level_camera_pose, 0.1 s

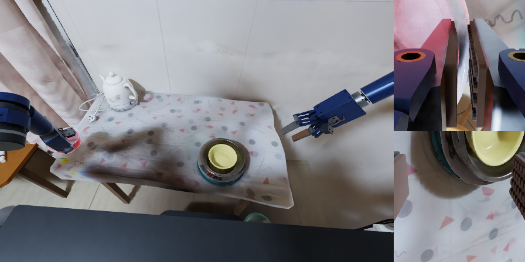R 305 443 340, -58 82 4, -81 -58 6, 49. L -483 541 353, -28 92 27, 66 39 -64, 5. Base. Head 4 51. Camera 671, 0 78 62, 100 0 0
R576611335442582504419442506049 L379635338472592527566539436005 B500500500 E500500

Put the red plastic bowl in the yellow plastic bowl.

R576611335442582504419442506050 L380633339472592527566539436000 E499499
